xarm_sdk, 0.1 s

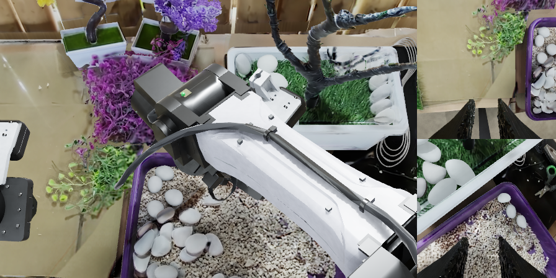R 328 -72 135, 30 -47 -83, -65 -74 18, 34. L 251 234 169, 36 -12 -93, -8 -99 10, 26. Camera 36 6 762, 46 0 -89, 0 -100 0
right.set_servo_cartesian([328.4, -71.8, 134.9, 167.5, -32.1, -34.8])
right.set_gripper_position(307)
left.set_servo_cartesian([251.2, 234.0, 169.3, 174.0, -21.3, -2.5])
left.set_gripper_position(233)

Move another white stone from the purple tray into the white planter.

right.set_servo_cartesian([306.6, -112.2, 89.7, 179.9, -20.9, -62.7])
right.set_gripper_position(303)
left.set_servo_cartesian([251.3, 233.9, 169.3, 173.9, -21.3, -2.5])
left.set_gripper_position(234)
